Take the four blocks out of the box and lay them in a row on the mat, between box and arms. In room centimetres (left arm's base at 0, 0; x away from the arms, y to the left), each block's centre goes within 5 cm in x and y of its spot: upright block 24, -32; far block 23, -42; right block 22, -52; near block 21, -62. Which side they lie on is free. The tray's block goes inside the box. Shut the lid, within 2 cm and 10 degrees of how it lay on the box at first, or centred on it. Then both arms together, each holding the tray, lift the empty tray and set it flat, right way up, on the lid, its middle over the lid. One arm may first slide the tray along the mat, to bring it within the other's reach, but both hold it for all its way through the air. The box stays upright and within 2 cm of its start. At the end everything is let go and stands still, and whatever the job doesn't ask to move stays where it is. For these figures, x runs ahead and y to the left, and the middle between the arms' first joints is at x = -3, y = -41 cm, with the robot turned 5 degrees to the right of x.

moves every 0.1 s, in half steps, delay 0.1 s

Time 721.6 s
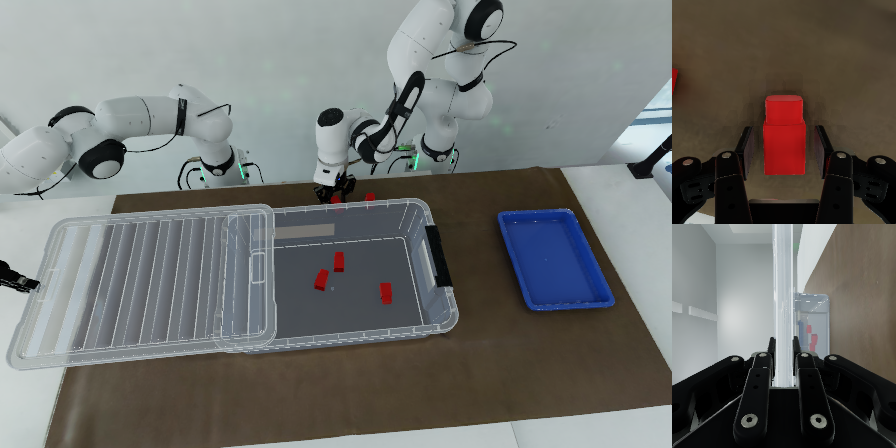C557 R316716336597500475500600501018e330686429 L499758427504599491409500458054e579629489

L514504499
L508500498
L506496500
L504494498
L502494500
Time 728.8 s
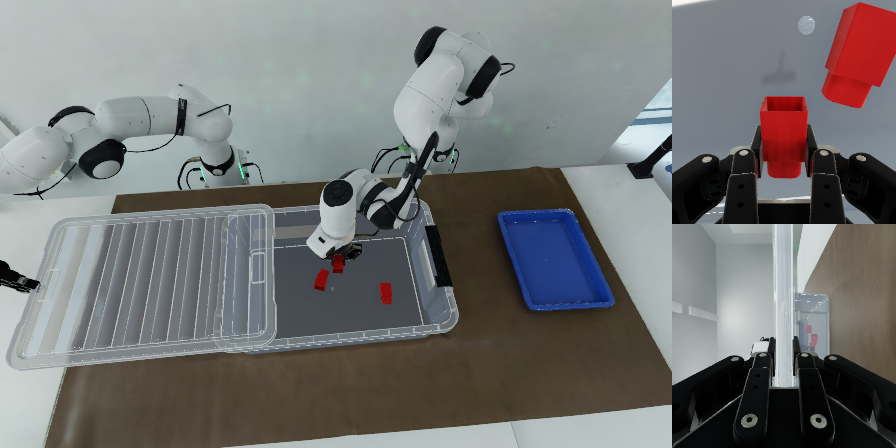C557 R316716336597500475500600501018e330686429 L500759373500600500400500502032e574644455

L502502502
L502502502
L502502502
L502478502
L502454502
L502410502
L502368504
L497336512
L493322522
L486322531504504502490
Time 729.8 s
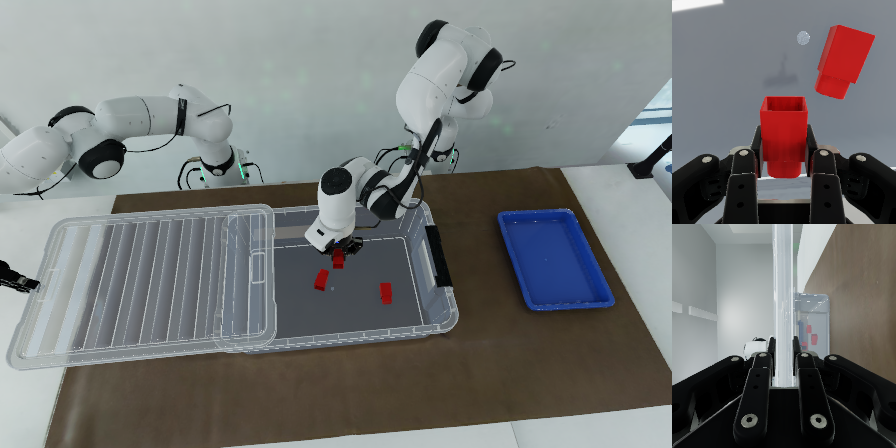C557 R316716336597500475500600501018e330686429 L500742372502600498400502501032e575641459

L480330537506504504490
L476338539506506504490
L474346538506506504490
L476372535508506504490
L478396531508506504490
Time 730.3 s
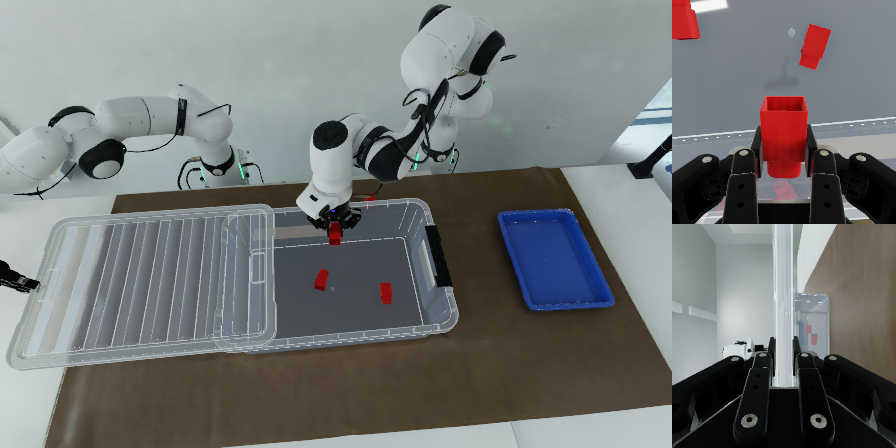C557 R316716336597500475500600501018e330686429 L497714375502600497400502502032e576637466

L484432525508506504490
L487460521508506504490
L491476519508504504490
L493484520508504504490
L493484520508504504490
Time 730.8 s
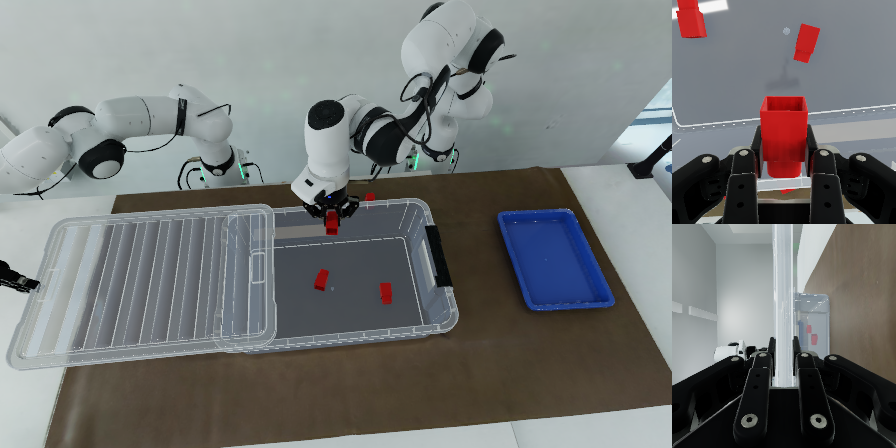C557 R316716336597500475500600501018e330686429 L496708376502600497400502502032e575636467

L493484520508504504490
L495484516506504504490
L497486510
L500492504
L504496502
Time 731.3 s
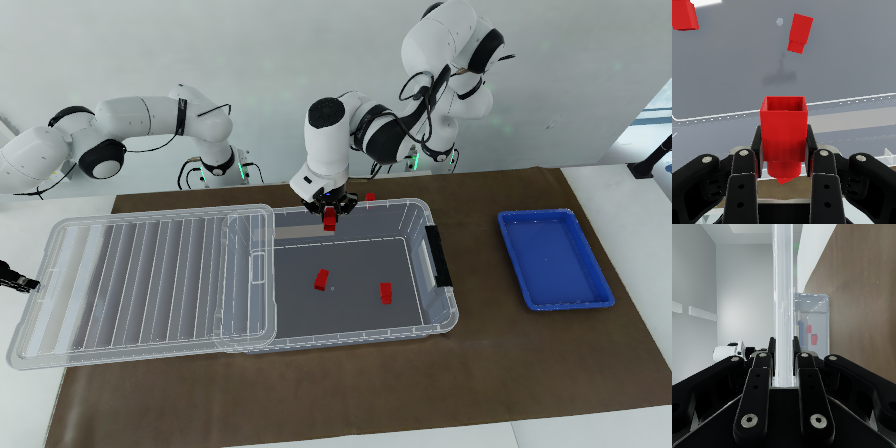C557 R316716336597500475500600501018e330686429 L495706378500600500400500504032e575636467

L504498500
L504500500
L504500500
hold
hold
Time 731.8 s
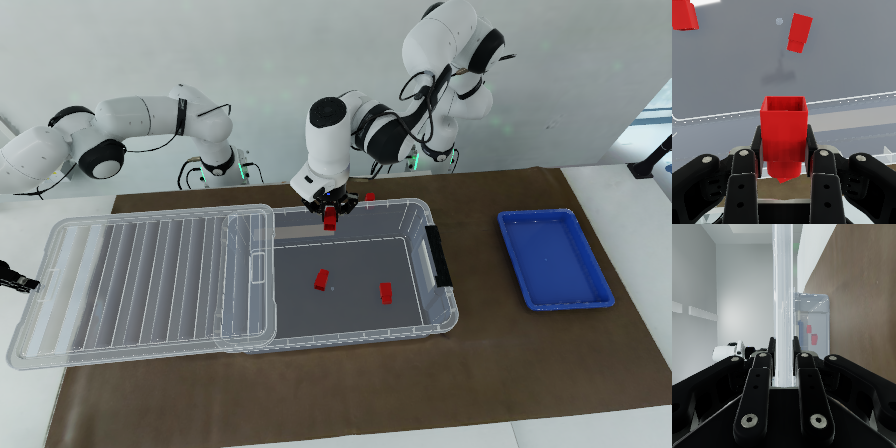C557 R316716336597500475500600501018e330686429 L495705378500600500400500504032e576636467

hold
hold
L502502502
L502502502
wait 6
L481500517
L462500536
L432500566500502500490
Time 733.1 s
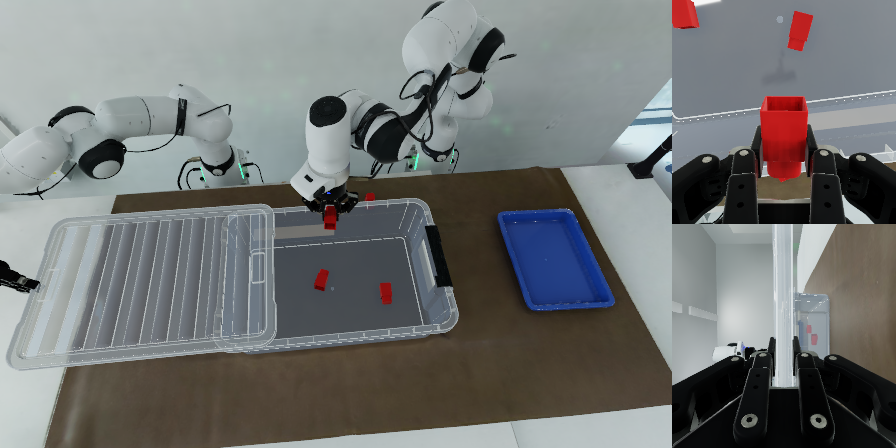C557 R316716336597500475500600501018e330686429 L494706380500600501400500505032e575636468

L408500588
L393500604
L389502607
L391502605498498498490
L394502600
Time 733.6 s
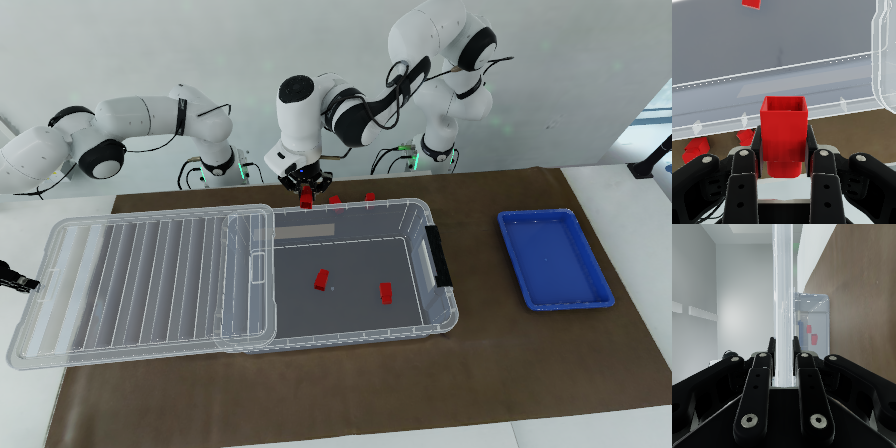C557 R316716336597500475500600501018e330686429 L475705400499600502400499507032e572636471

L394504594496500498490
L390506589
L393532578
L394558568496500496490
L416602537
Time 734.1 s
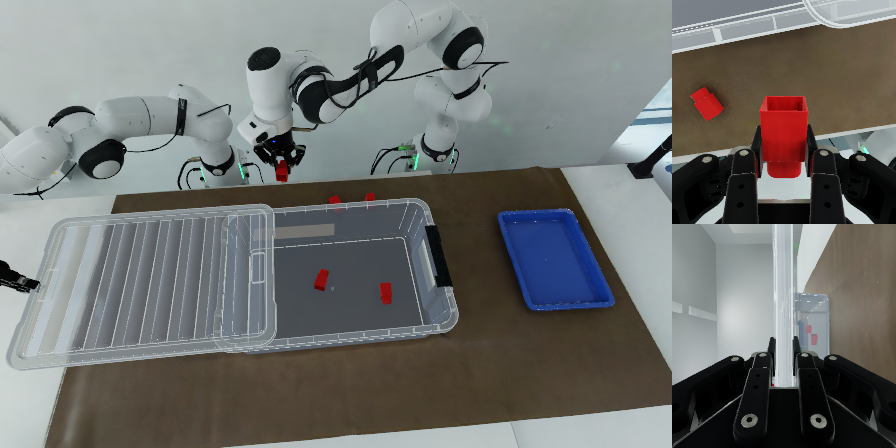C557 R316716336597500475500600501018e330686429 L459707422499600501400499509032e567637473

L435634510
L459658487
L475668480
L483662481
L487650483494498500490
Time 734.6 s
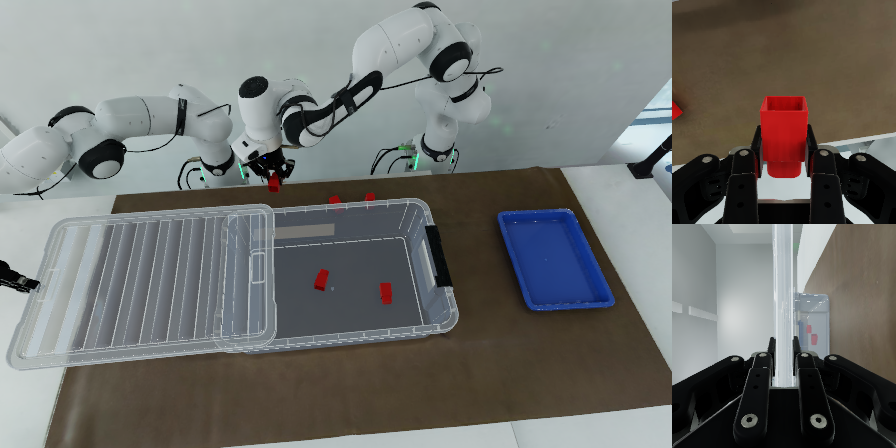C557 R316716336597500475500600501018e330686429 L452732425500600503400500509032e561641469

L487628485494498500490
L487612485494498500490
L485594485492498500490
L483582485492498500490
L481568487492498498490
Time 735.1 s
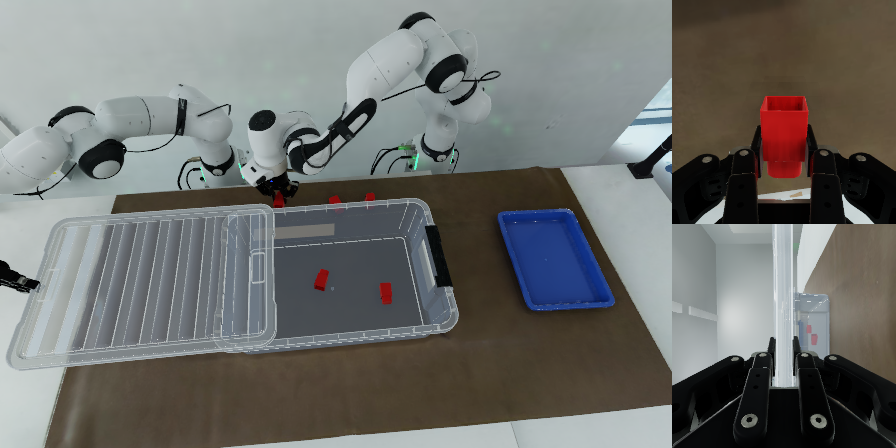C557 R316716336597500475500600501018e330686429 L453752425499600503400499509032e558645464

L481558489492498498490
L479542489492498500490
L479528489492498500490
L481520489492500500522
L481516487492500500522
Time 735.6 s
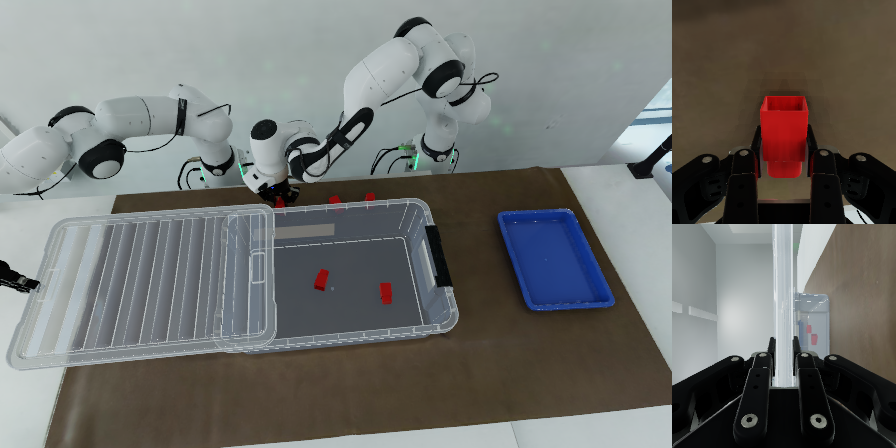C557 R316716336597500475500600501018e330686429 L453757425500600503400499509032e557647463

L481516487492500500522
L483516487492498500516
L483516491
L484512495
L488506495
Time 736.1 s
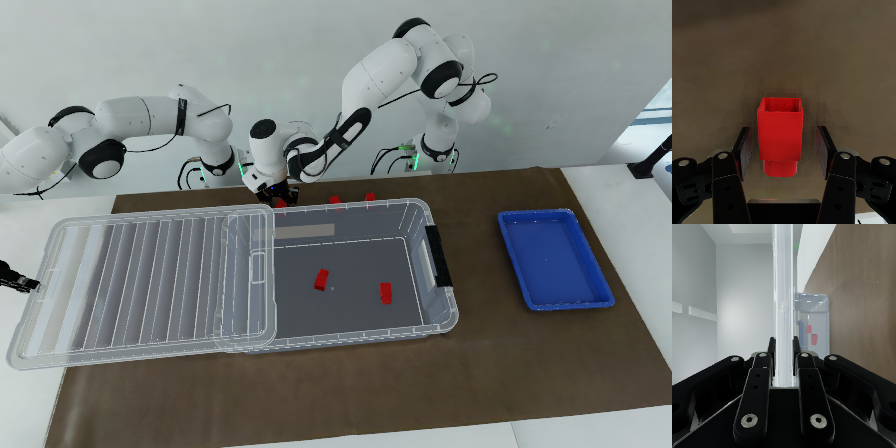C557 R316716336597500475500600501018e330686429 L452759424500600500400500508054e556647462

L492502494
L496498494
L500496496
L502496500
L504498502
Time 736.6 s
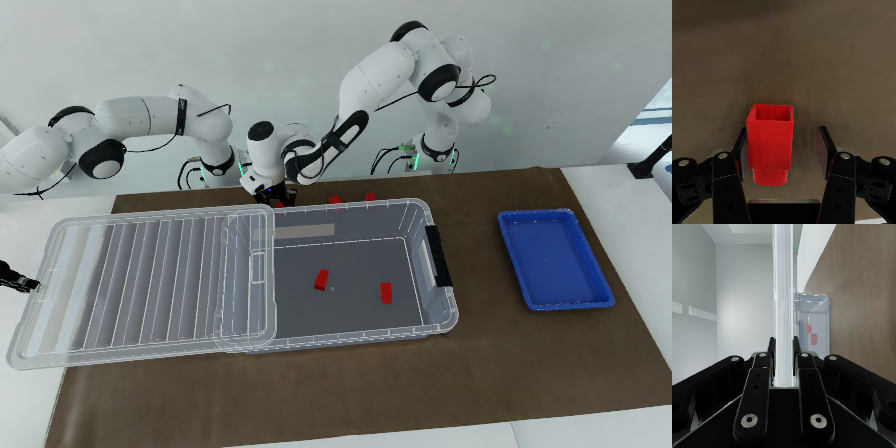C557 R316716336597500475500600501018e330686429 L450760423499600500400499508054e555648462

L506472502
L506446504
L506400504
L507362508
L511334513502504498500
L513324517504506500500
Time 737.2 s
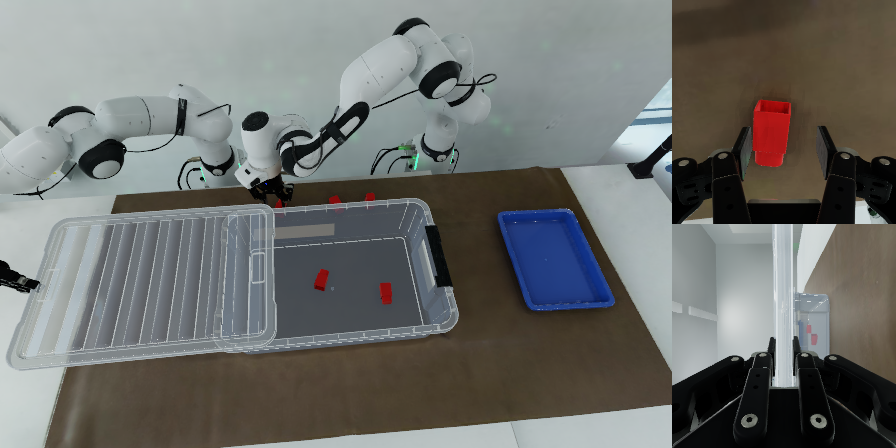C557 R316716336597500475500600501018e330686429 L449745421501600497400501507054e556646464

L515326519506506500500
L515332517508508502500
L532354494510508503500
L550374471510510503500
L574420438510512503505
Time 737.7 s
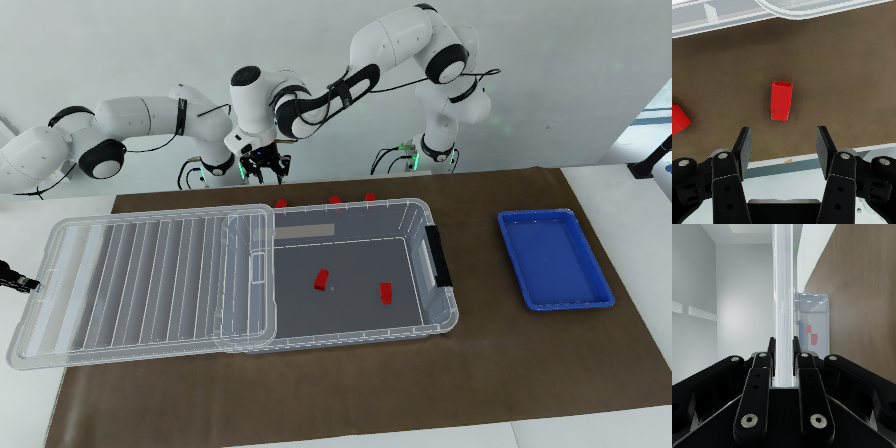C557 R316716336597500475500600501018e330686429 L452715418501600496400501509054e561641469

L591456417510514503505
L602482406510514503507
L606494404510514503500
L608496409508512502505
L608494412506512502500
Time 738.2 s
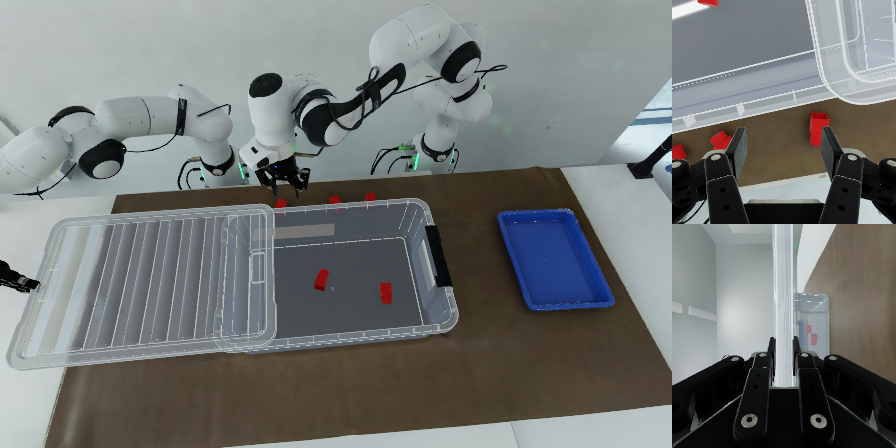C557 R316716336597500475500600501018e330686429 L469710396501600498401502515061e566640466

L604500414506514502506
L600504414506514502500
L575542426506514504500
L548578435506512506500
L513616453508512506500
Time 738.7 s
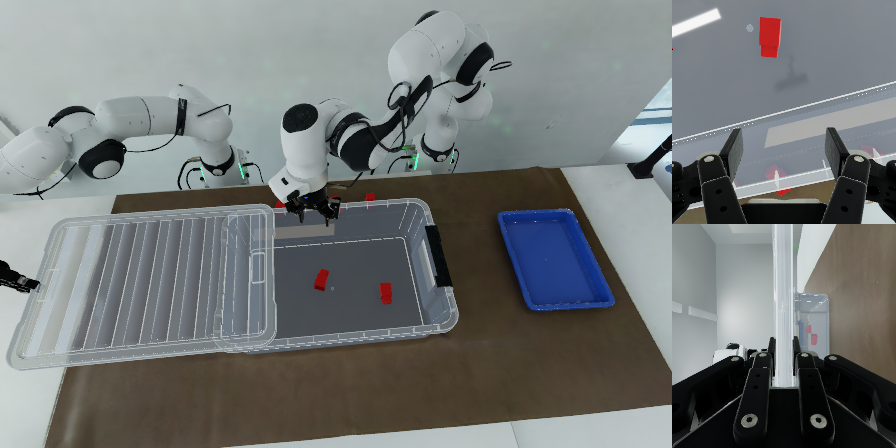C557 R316716336597500475500600501018e330686429 L487714376503600497402503520067e570641461

L492642465508512506500
L483628477506510504500
L485604481504510504500
L493558490500508502500
L498522496498508502500
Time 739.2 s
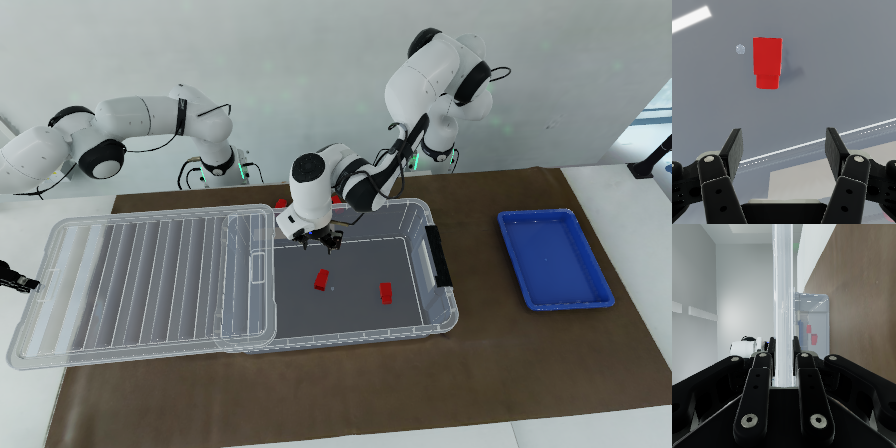C557 R316716336597500475500600501018e330686429 L485737370501600501403500523067e569646454

L502498500498506502500
L502490502498506502500
L504490502498506502500
L504490504498506502500
L504492504
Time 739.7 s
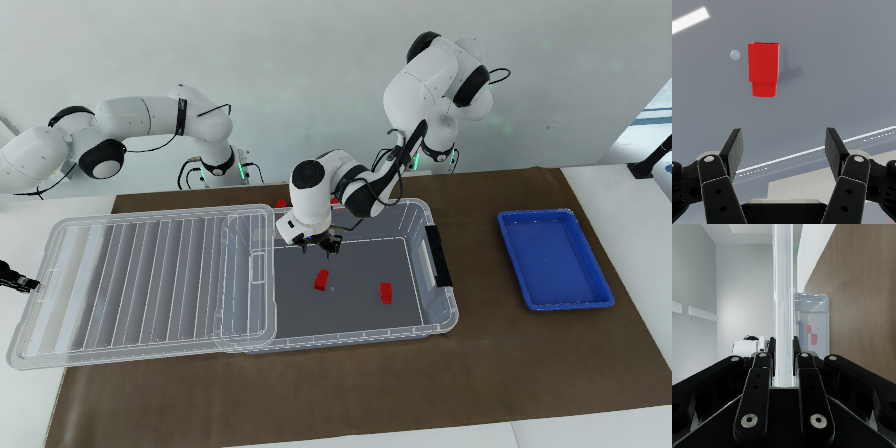C557 R316716336597500475500600501018e330686429 L485737369500600501403500524067e568647453

L506492506
L506496506
L506500506
L506502506
L502504506
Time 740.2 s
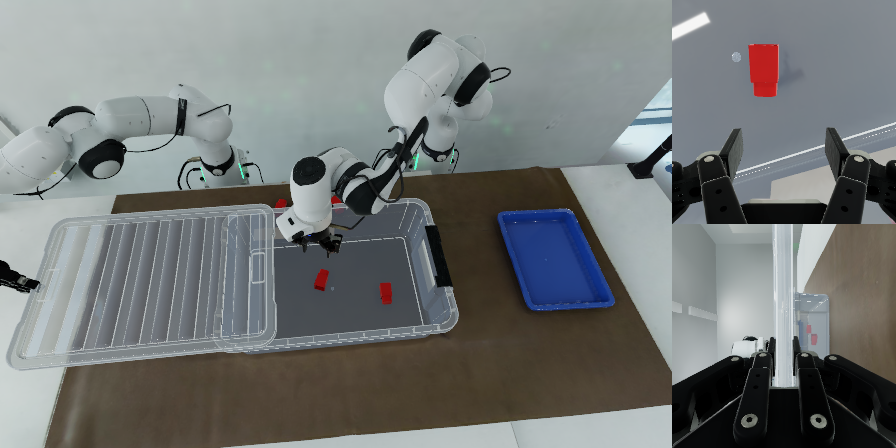C557 R316716336597500475500600501018e330686429 L486736369500600500403500526067e569647453

L500502504
hold
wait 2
L499512484
L502528466
L505550444
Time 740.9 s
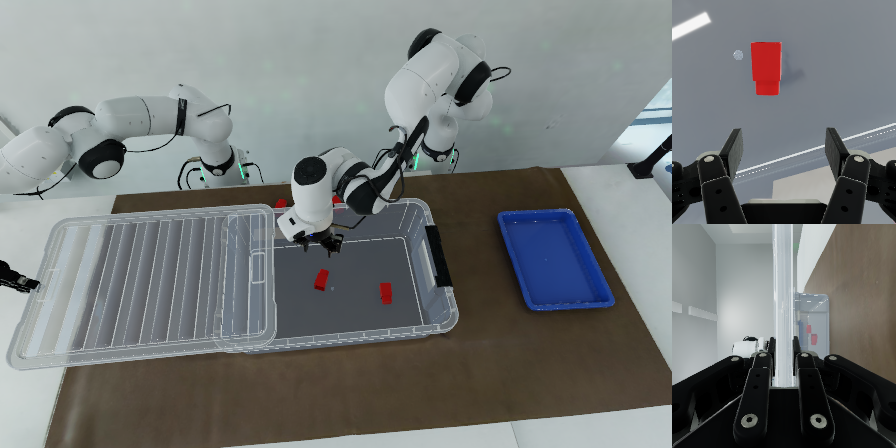C557 R316716336597500475500600501018e330686429 L487737369500600499403501525067e569647453

L502574428
L494590436
L487596445
L484590461
L484578473
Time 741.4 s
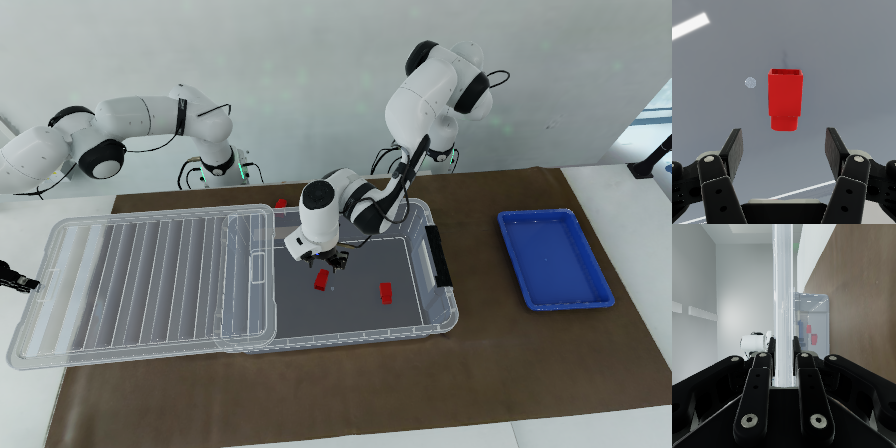C557 R316716336597500475500600501018e330686429 L489750362499600501403499525067e568652448

L487564477
L489556479
L491540479
L493528482496502496500
L493520484496502496460
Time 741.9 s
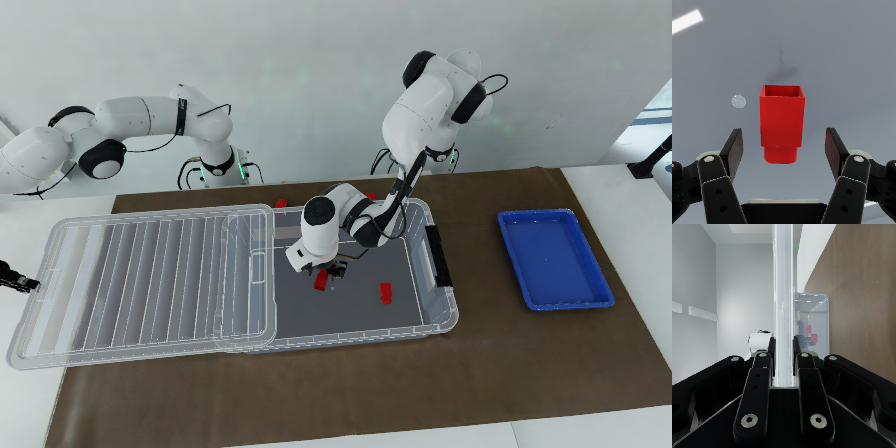C557 R316716336597500475500600501018e330686429 L488758361498600502403498525067e566655445

L493514484496502496460
L493514484496502496460
L493514484496502496460
L491512485498500496466
L493512490498500498468
